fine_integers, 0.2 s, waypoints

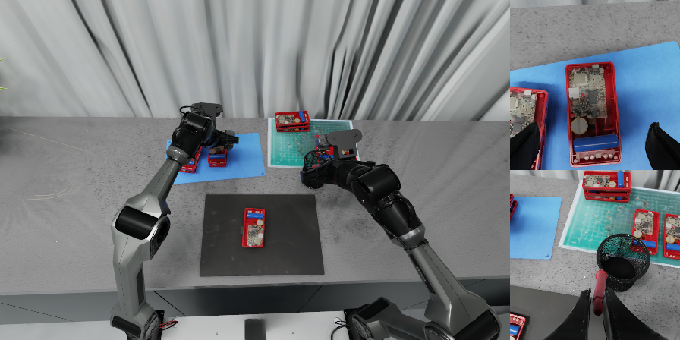R 315 -172 234, 71 14 -69, 19 -98 0, 7. L 496 126 111, 58 -7 -81, -10 -99 2, 80. Camera -95 18 821, 56 -2 -83, -1 -100 2
31519,-17153,23440,-28004,-2688,-12067,736,49606,12604,11051,29436,-1383,9467,8023

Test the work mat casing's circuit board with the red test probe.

33945,-18254,23404,-28123,-2465,-12540,0,49598,12610,11048,29456,-1392,9443,8028
